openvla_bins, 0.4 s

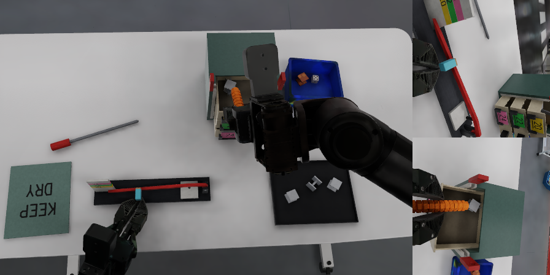R 69 -58 769, -13 -23 96, 98 -15 10, 18. L -149 146 840, 26 -57 78, 94 32 -9, 0. Camera 858, 4 -38 -92

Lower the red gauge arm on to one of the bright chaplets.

133 153 116 129 128 128 0 128 128 128 128 128 128 0
